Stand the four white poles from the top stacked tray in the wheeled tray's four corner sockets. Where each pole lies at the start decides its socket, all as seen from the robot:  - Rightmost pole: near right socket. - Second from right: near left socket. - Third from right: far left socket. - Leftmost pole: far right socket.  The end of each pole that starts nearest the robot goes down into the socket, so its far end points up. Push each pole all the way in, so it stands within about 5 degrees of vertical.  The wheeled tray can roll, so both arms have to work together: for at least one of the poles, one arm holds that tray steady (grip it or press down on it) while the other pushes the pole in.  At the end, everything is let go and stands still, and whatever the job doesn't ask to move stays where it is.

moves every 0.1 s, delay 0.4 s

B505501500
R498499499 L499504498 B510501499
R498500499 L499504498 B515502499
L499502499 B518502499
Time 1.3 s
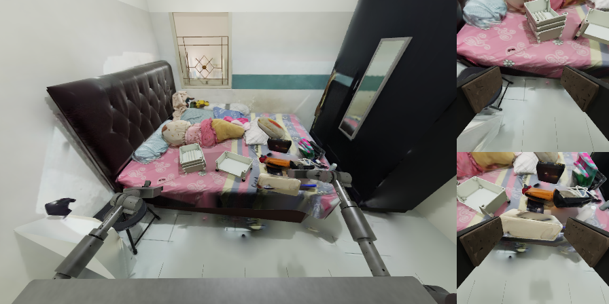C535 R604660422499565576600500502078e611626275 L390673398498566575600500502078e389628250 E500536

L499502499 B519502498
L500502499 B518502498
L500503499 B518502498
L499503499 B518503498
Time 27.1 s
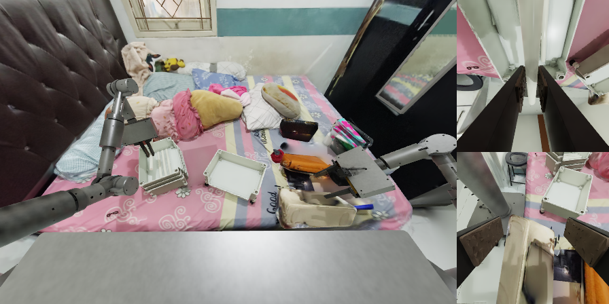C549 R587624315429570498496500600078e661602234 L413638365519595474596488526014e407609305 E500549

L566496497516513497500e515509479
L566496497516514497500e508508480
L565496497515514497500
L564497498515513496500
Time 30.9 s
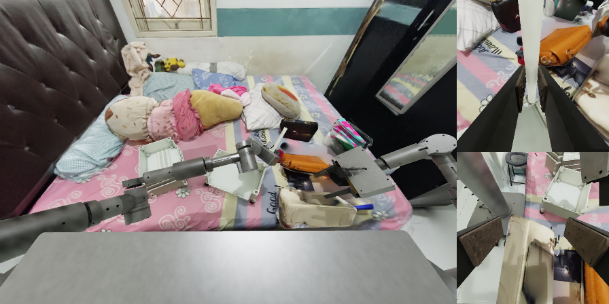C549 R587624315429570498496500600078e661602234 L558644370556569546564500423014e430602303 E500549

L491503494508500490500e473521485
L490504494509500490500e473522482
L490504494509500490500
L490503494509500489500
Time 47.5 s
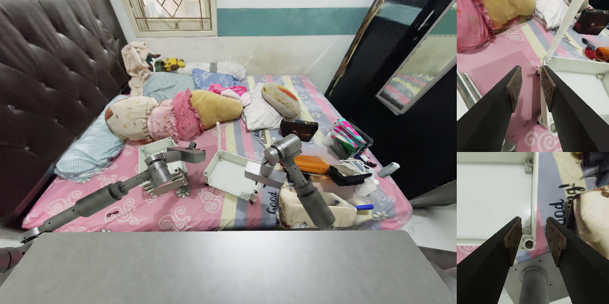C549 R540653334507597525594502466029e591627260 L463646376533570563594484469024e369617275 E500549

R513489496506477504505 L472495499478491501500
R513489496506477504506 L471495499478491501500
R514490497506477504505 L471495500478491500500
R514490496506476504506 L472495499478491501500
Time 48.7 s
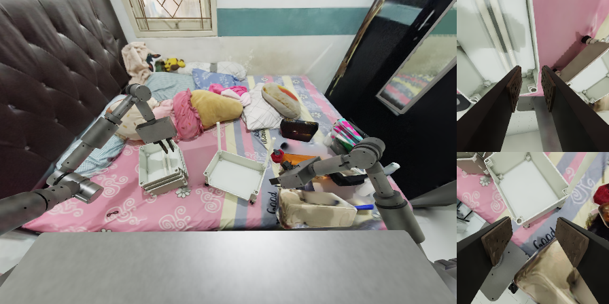C549 R553635329455584531573515567058e635620248 L424642374520596479595487529024e376599310 E500549

R513488496506476505505 L498540500
R513488496506477504506 L500523500
R512488495506477504505 L500506499
R512488496506476505506
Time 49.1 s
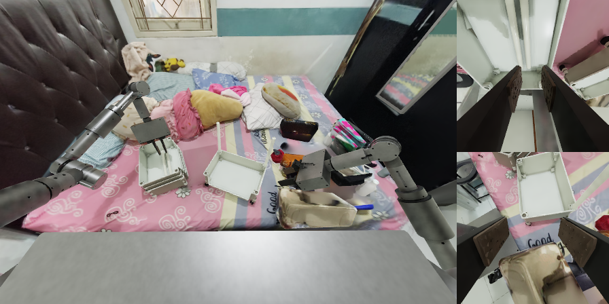C549 R559629327438577517538510592067e648614247 L418651374522591464592492538024e378595315 E500549

R512488496506476505505
R508494499503487503500
R502499500
hold
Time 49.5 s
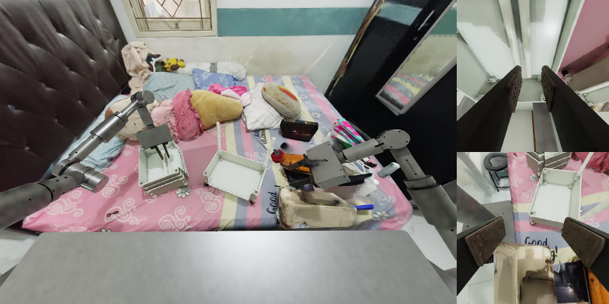C549 R565624325430571500502502600076e654610252 L418655374522591464592492538024e379596314 E500549

hold
L500512500
L500524500
L499533500499499500500
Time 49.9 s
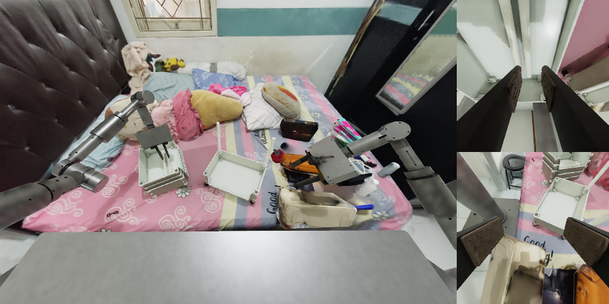C549 R566622325429570496495500600077e655608255 L418655374522591464592492538024e379596314 E500549

L499539499
L500530499
L502518500500499500500
L502513500
L502511501
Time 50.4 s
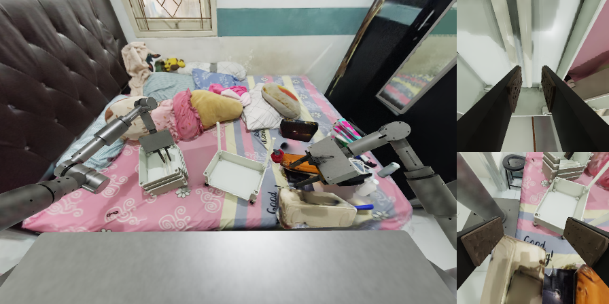C549 R566622325429570496495500600077e655608255 L417667374523590464592492539024e381597314 E500549

L501506501
hold
hold
hold
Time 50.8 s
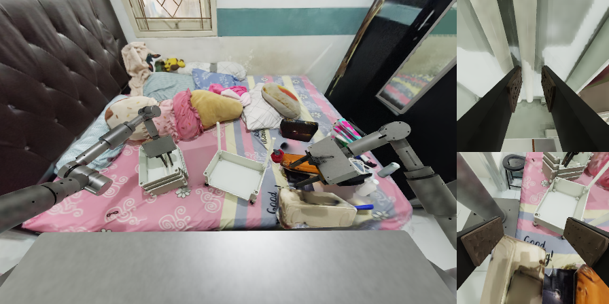C549 R566622325429570496495500600077e655608255 L418674374523590463592493540024e382598313 E500549

L500501499500500500494
L500501500500500500494
L500501500500500500489
L500500500501500500489
L500500500500500500492
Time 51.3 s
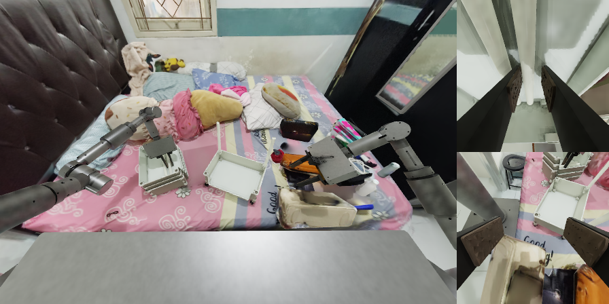C549 R566622325429570496495500600077e655608255 L418675374523590463592493540020e383598313 E500549

L500501500500500500495
L500500500500500500495
L500501500500500500504
hold
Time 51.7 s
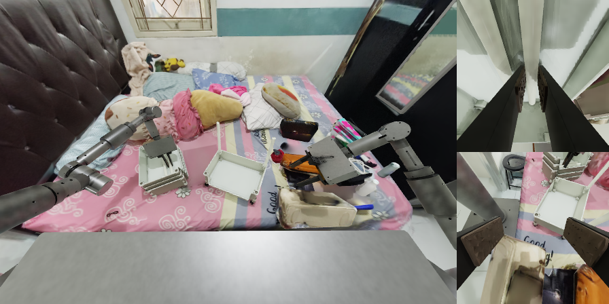C549 R566622325429570496495500600077e655608255 L418675374523590464592492539014e383598313 E500549

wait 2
L500481500
L500462500
L500449500
L499441500
L508445497503503499500
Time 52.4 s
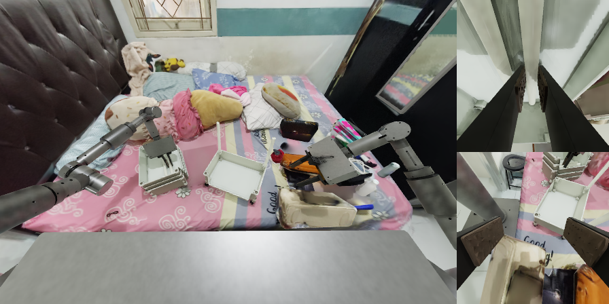C549 R566622325429570496495500600077e655608255 L418672374522590464592493539014e382597313 E500549

L516454494505505499500
L529468488510508498500
L541478483514512496500
L551488477516515496500
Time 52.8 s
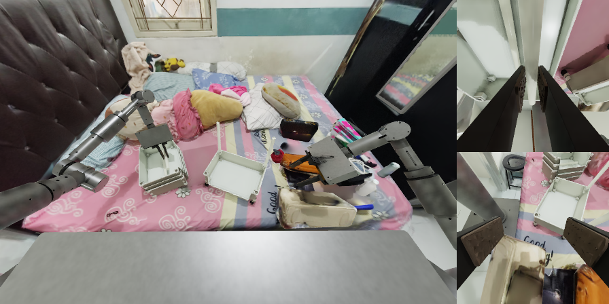C549 R566622325429570496495500600077e655608255 L419648374523591465592491538014e379597314 E500549

L556494475518517496500e518526477
L558496473518517495500e519525476
L560495473519517495500
L559495473519517495500
